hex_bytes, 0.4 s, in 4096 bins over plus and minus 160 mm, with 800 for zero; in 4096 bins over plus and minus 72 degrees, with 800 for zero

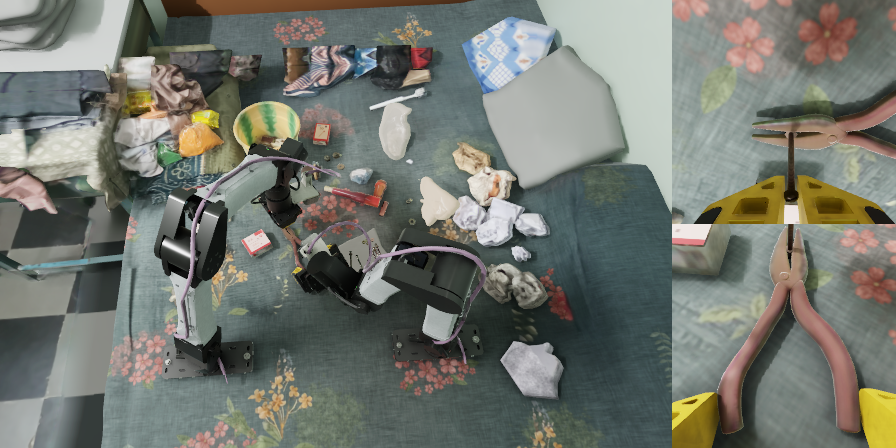R -65 967 388, -49 62 61, 77 -2 64, 72. L -137 915 480, -2 100 -1, 59 0 -81, 6. Camera 981, 0 89 46, 100 1 0

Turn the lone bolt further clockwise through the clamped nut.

7FC7F77FE80880080143B7EE7FD8037FE803C2FFFF
